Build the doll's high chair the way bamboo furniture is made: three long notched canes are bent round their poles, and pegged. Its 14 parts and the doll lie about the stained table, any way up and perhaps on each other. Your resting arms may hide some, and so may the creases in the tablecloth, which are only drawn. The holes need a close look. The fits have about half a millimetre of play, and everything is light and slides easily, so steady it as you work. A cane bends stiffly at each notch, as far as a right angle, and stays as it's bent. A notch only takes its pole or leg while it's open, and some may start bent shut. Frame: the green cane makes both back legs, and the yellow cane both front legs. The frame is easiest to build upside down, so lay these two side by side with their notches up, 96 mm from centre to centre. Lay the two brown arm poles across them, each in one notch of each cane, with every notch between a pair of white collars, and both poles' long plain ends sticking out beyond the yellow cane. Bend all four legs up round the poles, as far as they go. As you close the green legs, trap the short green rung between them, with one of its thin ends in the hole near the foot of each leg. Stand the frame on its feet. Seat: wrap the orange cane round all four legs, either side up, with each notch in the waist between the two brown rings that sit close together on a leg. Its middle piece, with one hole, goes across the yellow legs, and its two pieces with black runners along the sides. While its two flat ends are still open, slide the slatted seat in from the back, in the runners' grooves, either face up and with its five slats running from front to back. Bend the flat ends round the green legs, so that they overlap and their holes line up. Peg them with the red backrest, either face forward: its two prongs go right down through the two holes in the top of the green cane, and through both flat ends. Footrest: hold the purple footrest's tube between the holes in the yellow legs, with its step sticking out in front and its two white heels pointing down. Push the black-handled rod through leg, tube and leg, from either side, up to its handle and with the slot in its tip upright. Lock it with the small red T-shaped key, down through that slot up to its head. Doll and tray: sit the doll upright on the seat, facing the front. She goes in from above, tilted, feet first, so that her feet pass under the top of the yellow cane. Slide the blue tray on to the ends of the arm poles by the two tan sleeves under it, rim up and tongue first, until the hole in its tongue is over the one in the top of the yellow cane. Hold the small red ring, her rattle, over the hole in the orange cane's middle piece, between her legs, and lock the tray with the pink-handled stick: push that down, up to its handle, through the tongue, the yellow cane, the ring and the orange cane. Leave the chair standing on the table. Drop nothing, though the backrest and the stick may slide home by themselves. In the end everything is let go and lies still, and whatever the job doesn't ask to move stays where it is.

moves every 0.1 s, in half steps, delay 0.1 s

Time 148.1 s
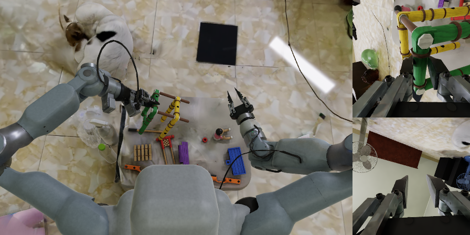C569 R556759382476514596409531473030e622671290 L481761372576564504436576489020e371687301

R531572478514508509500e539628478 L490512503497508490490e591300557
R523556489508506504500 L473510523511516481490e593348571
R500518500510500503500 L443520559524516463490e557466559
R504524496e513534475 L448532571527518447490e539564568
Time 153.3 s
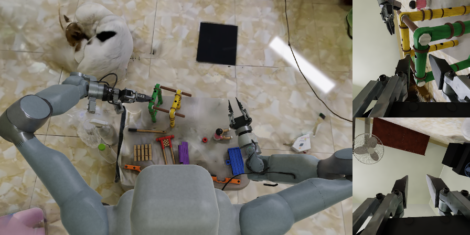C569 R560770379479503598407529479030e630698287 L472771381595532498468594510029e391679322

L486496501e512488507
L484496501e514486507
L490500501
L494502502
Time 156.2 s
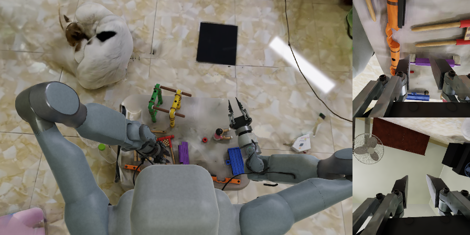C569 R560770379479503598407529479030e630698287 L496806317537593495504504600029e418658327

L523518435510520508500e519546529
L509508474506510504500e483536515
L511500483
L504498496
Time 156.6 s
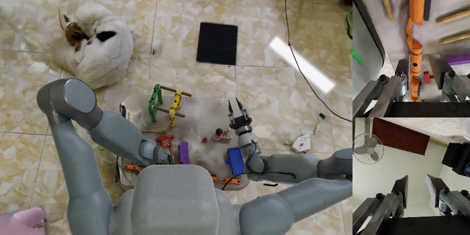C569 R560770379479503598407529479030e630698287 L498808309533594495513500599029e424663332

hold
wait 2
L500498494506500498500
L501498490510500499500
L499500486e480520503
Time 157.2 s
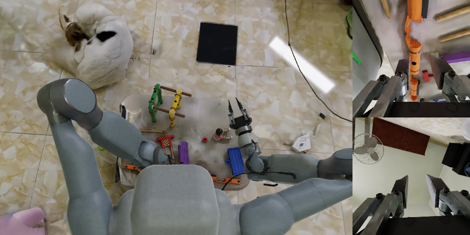C569 R560770379479503598407529479030e630698287 L498808308534594500513496599029e424664332

L498500492e480516503
hold
hold
hold
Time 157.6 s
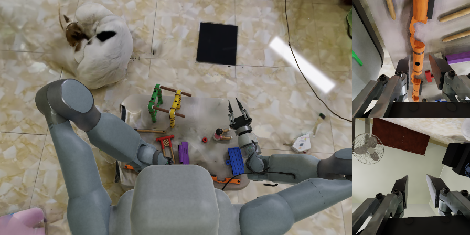C569 R560770379479503598407529479030e630698287 L498808307534594499513496599029e422667333

L506510498
L510520499
L510524501e487546515
L510520503502500498500e475548511
L508510502
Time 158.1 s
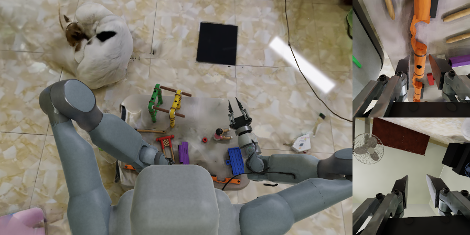C569 R560770379479503598407529479030e630698287 L500812307534594500513495599029e422671335

L504510500
L504512504
L504514502e486532505
L504516502e482536505
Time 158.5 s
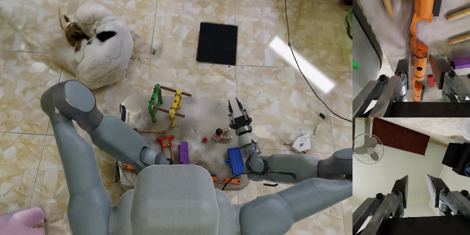C569 R560770379479503598407529479030e630698287 L501814307534594500514495599029e420676336

L506512502
L504506504500500500480
L500502504502500500480
L500500502502500500487
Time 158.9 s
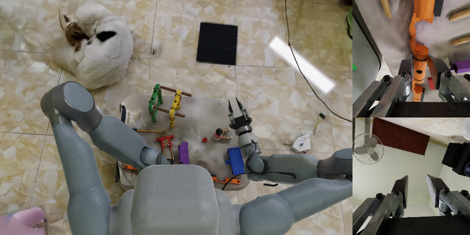C569 R560770379479503598407529479030e630698287 L501815307535594500513495599020e419679337

L500500500500500500490
L500502500500500500490
L500502500500500500490
hold
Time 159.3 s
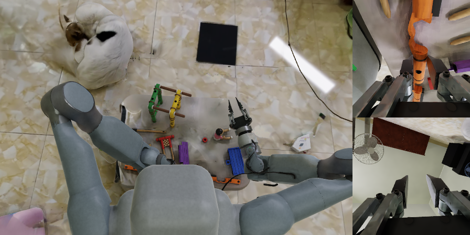C569 R560770379479503598407529479030e630698287 L501815307535594500513495599020e418678336

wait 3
L500490502
L500480502
L494450502
Re509512478 L486426501500498500490e454442464
Re509516472 L468398504500496500490e423414434
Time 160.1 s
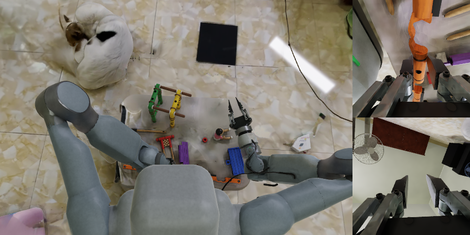C569 R559770379479503598407530479030e631698287 L500807307534594500513496599020e412671330

L452382506498494500490
L447374511500494498490
L445376515500494498490
L447376521500492500490
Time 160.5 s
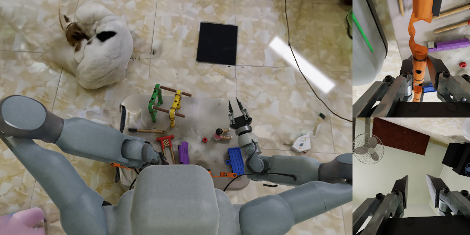C569 R560770379480503598407529480030e632700283 L489783307535594498509499600020e395654309

Re507512482 L450376530500490500490e434434338
R496498500497500510500e507514474 L458376544500488498490e457444352
R494496498495500522500 L461376558500484498490
R482490495490498542500 L484392587498480498490
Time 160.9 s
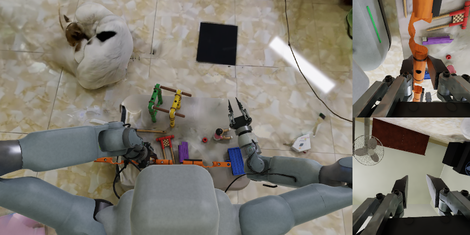C569 R559770378479503598405522479030e633702279 L479758313535594496501503600020e385642285

R476486493483496557500 L505408608496476498490e547448484
R472480495483496563500e518546413 L528448626494476500490e586440540
R474478495483500565500 L545482632494476500490
R474482491478500573500e507566402 L558506627492478500490
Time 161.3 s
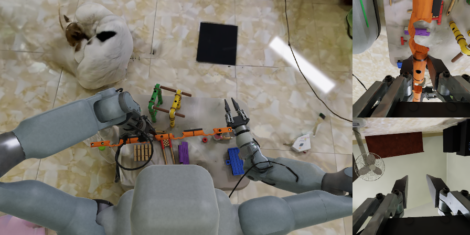C569 R554769378475506597404483476030e635707271 L485747335536593497485509598020e396634286

R473476489476498585500e503560406 L564512625492480500490e603488597
R473472489471498593500e500544420 L556498623492478498490e602490577
R475466489471500601500e499530438 L544484622492478500490
R475462489471500599500e500518456 L521472593494482500490
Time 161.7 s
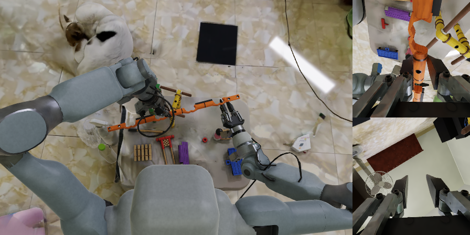C569 R548768376470509595423439482030e635714261 L496747359537593496471516594020e413632301

R473464489473500589500e499510472 L511468561498488498490
R470472490474498577500 L502478530500494498490e532484496
R468480492477498567500 L501492510e534480492
R470480492477498563500 L496498504
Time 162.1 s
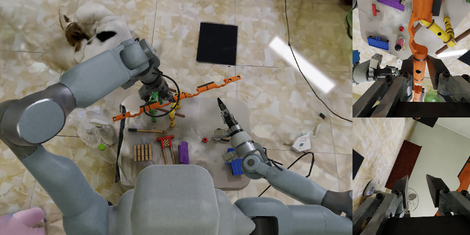C569 R542763374465509593471404498030e635717256 L498743366538592496466518592020e419632305

R468482490475498563500 L498496504
R470482492475498561500 L500496502
R468482492475496563500 L500496502
R470482492473498563500e495520486 L500496502e514492495
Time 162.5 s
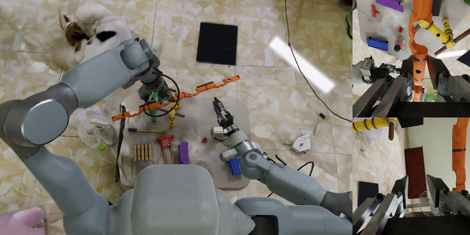C569 R535760372459509591517403517030e634719255 L497743366538592496466518592020e421631304

R472482493473498561500e495522486 Le516490495
R470482490473498561500 L498498502
R472482493471498561500 L500496502
R470480490471498561500
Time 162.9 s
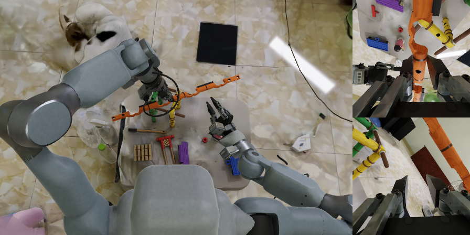C569 R529757371454509588557427537030e634722253 L497743366538592496466518592020e423630304

R470482490471498561500
R468484490469496561500
R468482492469496559500
R468480492469496559500e489534487
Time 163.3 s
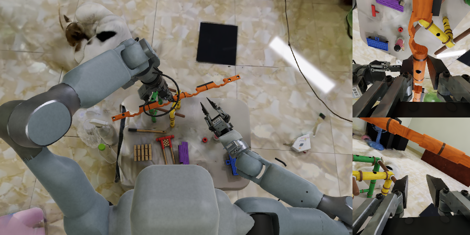C569 R524753369449507586580469551030e632726252 L498743366538592496466518592020e423630303

R468482490467496560500e487536483
R472482491467498560500
R470480492467498558500
R468480490467496556500
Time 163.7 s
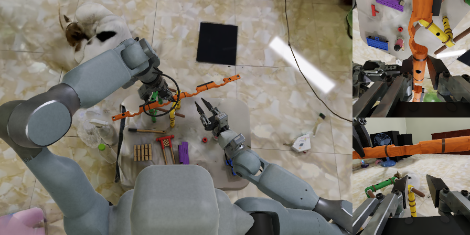C569 R518750368445505583582520553030e630732250 L498743366538592497466518592020e423630303

R470478490467496558500
R470480490465496558500
R470480492465494556500
R470478492465494556500e473548483
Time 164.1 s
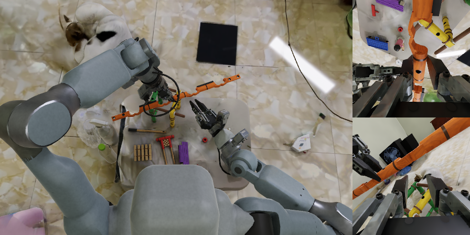C569 R513746366441503580562565544030e627739249 L498743366538592497466518592020e423630303

R472480493463496556500e469554478
R472480491463496556500
R470478490463494556500
R472480491463494552500
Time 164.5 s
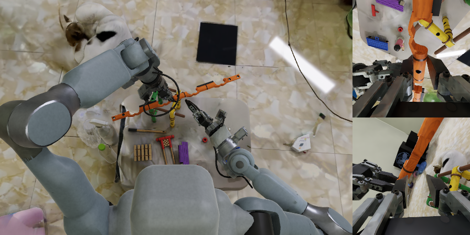C569 R508743365437500578526594521030e621748246 L497743366538592497466518592020e423630303

R474480493465496550500
R480484493474496537500e467540486
R486490495483496523500
R494492498493500512500
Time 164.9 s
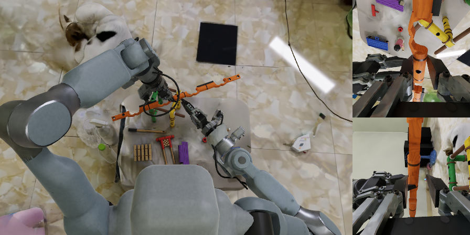C569 R505741365435499576499600501030e616755244 L497743366538592497466518592020e423630303

R496494498
R496496498
R496496498
R498496498
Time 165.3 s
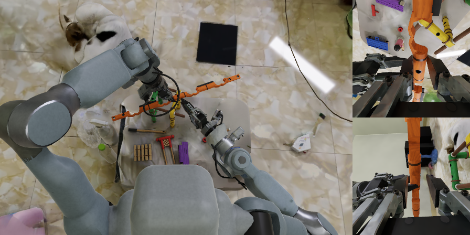C569 R504740364436498577498600501030e615756243 L497743366538592497466518592020e423630303

R498496498
R498496498
R498496498
R498496498
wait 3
R487498513
R477498525
R483498525
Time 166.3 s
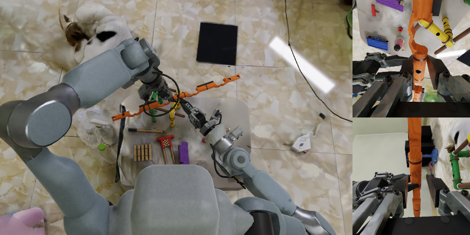C569 R502740366436498576498600501030e613759245 L497743366538592497466518592020e423630303

R487498521
R487500521
R487498519
R491500516
